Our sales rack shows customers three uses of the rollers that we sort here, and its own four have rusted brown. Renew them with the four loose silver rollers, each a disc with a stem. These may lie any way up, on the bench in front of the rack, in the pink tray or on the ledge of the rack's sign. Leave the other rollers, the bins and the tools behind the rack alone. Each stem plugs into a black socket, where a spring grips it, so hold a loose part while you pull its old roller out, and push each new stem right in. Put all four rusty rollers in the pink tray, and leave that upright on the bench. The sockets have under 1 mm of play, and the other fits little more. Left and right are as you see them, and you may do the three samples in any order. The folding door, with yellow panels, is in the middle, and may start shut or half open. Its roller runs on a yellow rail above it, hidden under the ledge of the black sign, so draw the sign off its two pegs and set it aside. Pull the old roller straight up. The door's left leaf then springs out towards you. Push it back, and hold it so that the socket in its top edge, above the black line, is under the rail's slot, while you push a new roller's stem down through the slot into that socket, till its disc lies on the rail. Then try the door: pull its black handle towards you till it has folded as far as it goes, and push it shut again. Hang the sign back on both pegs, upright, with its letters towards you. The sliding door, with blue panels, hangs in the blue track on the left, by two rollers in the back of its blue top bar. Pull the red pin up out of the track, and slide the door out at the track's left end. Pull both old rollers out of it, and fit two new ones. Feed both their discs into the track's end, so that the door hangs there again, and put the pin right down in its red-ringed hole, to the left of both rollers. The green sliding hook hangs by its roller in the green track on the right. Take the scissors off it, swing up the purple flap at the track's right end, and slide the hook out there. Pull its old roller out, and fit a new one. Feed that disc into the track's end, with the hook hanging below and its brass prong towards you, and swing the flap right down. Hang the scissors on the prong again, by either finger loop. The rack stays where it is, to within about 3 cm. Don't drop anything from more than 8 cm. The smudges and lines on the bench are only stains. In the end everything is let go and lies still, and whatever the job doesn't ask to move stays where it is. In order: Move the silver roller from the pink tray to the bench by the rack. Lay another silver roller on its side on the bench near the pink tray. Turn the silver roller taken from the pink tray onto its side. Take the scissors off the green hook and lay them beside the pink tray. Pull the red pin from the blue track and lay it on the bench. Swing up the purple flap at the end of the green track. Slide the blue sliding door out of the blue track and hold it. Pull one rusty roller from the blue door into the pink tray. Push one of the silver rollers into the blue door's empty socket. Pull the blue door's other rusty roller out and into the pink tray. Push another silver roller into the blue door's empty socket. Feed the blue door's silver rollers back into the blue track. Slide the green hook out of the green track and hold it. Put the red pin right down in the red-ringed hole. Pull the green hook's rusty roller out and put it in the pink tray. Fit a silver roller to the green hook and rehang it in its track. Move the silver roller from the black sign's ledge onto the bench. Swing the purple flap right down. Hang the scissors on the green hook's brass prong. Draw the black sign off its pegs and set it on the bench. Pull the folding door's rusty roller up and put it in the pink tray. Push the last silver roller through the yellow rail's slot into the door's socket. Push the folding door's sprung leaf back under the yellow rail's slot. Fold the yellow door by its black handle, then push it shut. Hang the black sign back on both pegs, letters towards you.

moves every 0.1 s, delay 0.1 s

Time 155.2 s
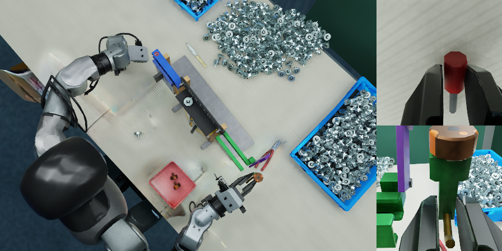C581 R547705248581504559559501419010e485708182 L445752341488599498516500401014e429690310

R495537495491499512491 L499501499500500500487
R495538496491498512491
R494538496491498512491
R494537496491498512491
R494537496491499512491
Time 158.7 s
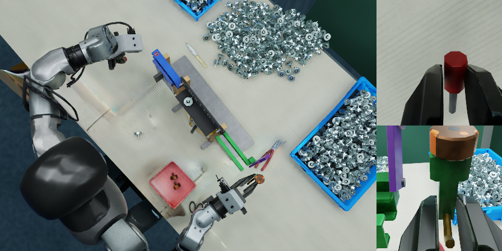C581 R548705248581504559559502419011e485708182 L453730341519598504518500402014e415680311

R494538497490498512490 L534447501504505475490
R494538497490498512490 L533448500503506475490
R494538497491498512490 L532449500502506476490
R494538496491499512490 L530451499501507476490
R494537496491499512490 L528454500501507476490
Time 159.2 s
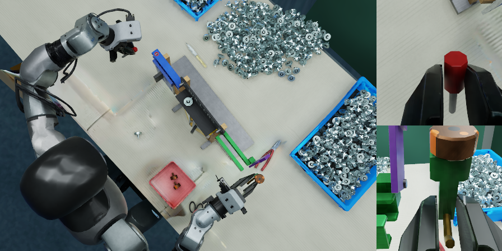C581 R548705248581504559559501419011e485707181 L465711340551586503510497401014e412676311

R494537496491499512490 L526458499501507476490
R494537497491498512490 L525460498501507475490
R494537497491498511490 L522464496501506475490
R494537497491498511490 L521466496502506475490
R494537496491499512490 L519468495502507475490
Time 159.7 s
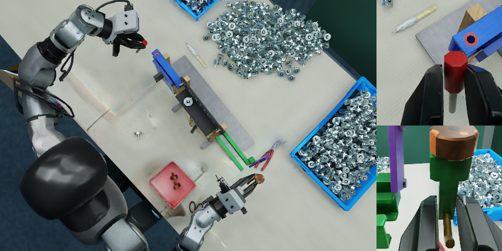C581 R548705248581504559559501419011e485708181 L473700339573568496500494400014e410676310

R494538496490499512490 L518470494503507474490
R494538497490499512490 L515474494503506476490
R494537497491498512490 L512475495503505479490e495514498
R493536497491498512490 L511476495504505481490e498513499
R493536497491498511490 L507480497504503486490
